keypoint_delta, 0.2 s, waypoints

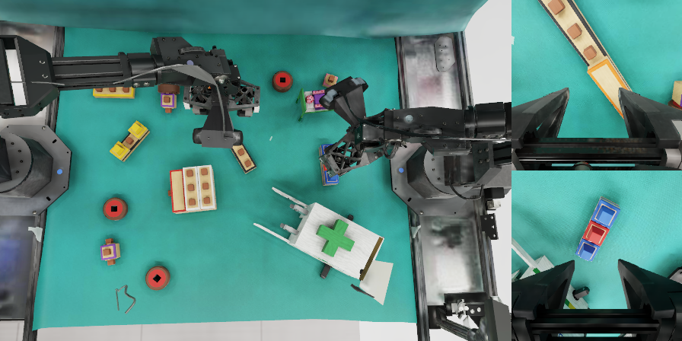R 224 708 162, -6 100 1, 86 4 51, 47. L -33 739 272, 1 100 0, -100 1 4, 53. Camera 826, 5 98 18, 100 -5 0

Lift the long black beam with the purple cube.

R500500500496500498504500502 L513495485499501513504499484
